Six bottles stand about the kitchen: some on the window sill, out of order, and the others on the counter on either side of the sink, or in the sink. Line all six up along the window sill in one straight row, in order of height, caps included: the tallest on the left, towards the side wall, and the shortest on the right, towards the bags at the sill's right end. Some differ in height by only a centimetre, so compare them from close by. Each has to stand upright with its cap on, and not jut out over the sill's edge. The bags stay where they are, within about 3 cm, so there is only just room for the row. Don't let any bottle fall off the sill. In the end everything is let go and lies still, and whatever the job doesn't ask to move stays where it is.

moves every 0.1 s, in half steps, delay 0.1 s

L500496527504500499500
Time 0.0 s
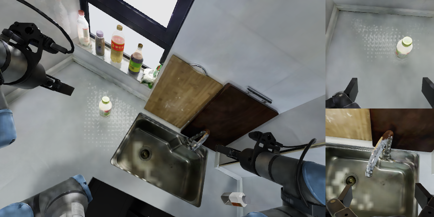C553 R613611285510589544597500477088 L447608323510587548597502476088

L500490555510500498500
L499484597521502493500
L499478617528504490500
L499478633536506488493
L499478635540504487493
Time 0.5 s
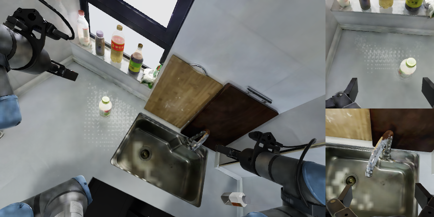C553 R613611285510589544597500477088 L447605340514579559597502475087

L499478635542504487489
L501476635542504485500
L500478633538506488493
L500480631534506488500
L499484609525504492500
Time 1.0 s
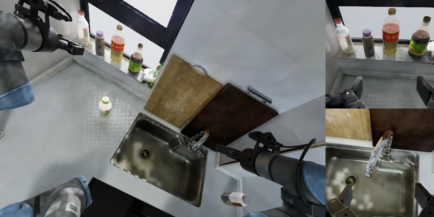C553 R613611285510589544597500477088 L447600371523555580596501472075

L499482590517502494500
L500490547507500496500
L501496522
hold
hold
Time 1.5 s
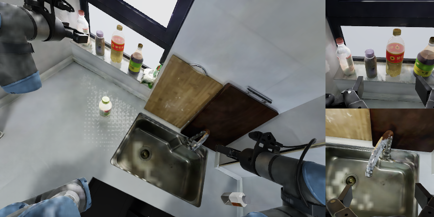C553 R613611285510589544597500477088 L446597385526546585596500471073

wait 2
L500510518
L499520535
L500536566496498501500
L500546582494498501500
L500556602493496504493
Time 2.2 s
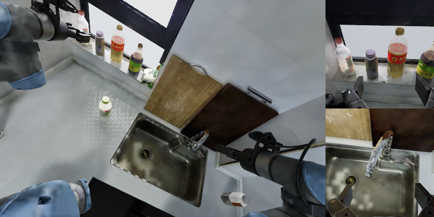C553 R613611285510589544597500477088 L446602392526547585596500471073

L499560609493496504493
L501562615491494504491
L501564615490496502500
L502562610490496502495
L501564608490496502500
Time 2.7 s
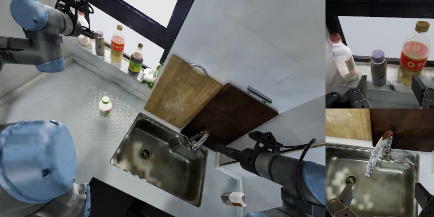C553 R613611285510589544597500477088 L446616417522553582597500474064

L503558598492496502500
L505554589494496501500
L508542566
L509534551
L504518526
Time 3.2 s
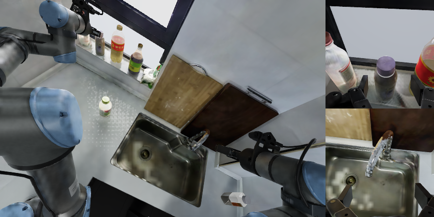C553 R613611285510589544597500477088 L447628437519557580597500477061

L501506512
hold
hold
L504512520
L508524537
L513540559
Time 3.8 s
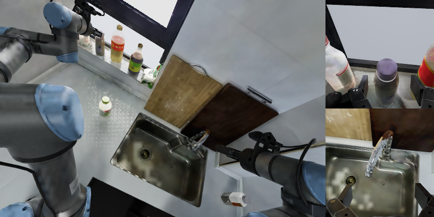C553 R613611285510589544597500477088 L448630441519557580597500477061

L514544564
L512536555
L509526539
L503512516500500500460
L504508507500500500460
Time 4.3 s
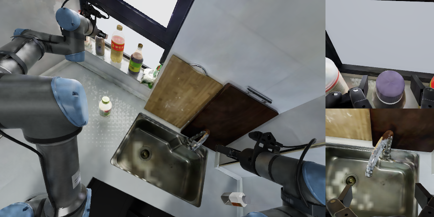C553 R613611285510589544597500477088 L451638453519557580597500477059

L502502500500500500460
L502500500500500500460
L500500500500500500462
L500500500500500500462
L501486496500500500462
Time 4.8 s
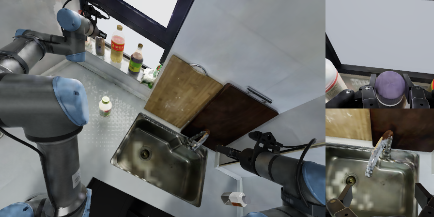C553 R613611285510589544597500477088 L451638453519557580597500477039

L503470493
L506462480
L508462472
L514472450
L517478439
